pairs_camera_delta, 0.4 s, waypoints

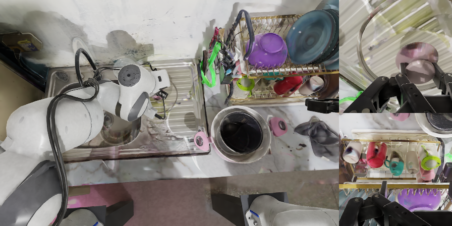R 442 -34 599, -3 -17 98, -100 6 -2, 87. L -53 -98 934, 18 3 98, -85 -50 18, 41. Camera 1101, 0 -31 -95

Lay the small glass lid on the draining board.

L: position x=+30 y=-16 z=+64 rotation rx=-1.0 ry=-1.0 rz=+6.3 grip=-40
